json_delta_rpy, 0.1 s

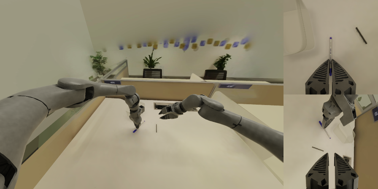R 533 -133 143, 45 38 -81, 83 15 53, 24. L 513 68 19, 8 -6 -100, -65 -76 -1, 7. Base. Camera 47 26 672, 84 0 -54, 0 -100 -1

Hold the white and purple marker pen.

{"left": {"position": {"x": -1.2, "y": -1.3, "z": 0.5}, "rotation": {"roll": 0.0, "pitch": 0.1, "yaw": 0.2}, "grip": 0.00}}
